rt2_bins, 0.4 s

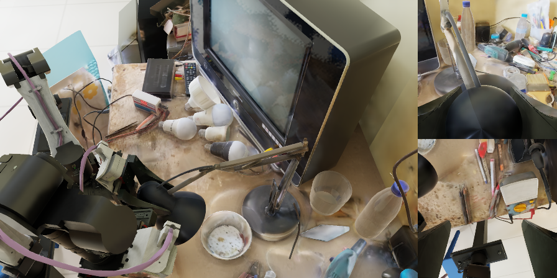R 278 -362 317, 45 -14 -88, -31 -95 -1, 86. L 349 -194 234, 96 -24 14, -25 -97 3, 56. Camera 390 -579 944, 8 60 -80, 99 -13 0

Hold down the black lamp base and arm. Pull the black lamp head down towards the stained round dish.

0 127 127 128 126 128 127 0 127 127 128 129 128 127 213
